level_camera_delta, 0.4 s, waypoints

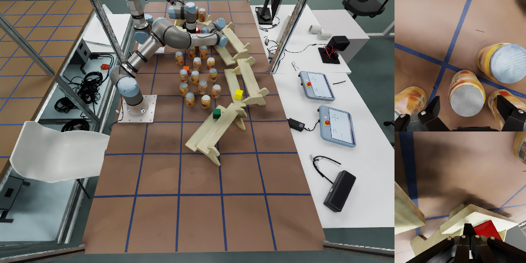R 45 944 1554, -43 67 61, -90 -29 -31, 0. L -53 923 1345, 0 100 0, 92 0 39, 88. Camera 1005, -1 87 49, 100 1 0

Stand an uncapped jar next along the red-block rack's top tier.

R500503498499500500501 L498528500500500500501
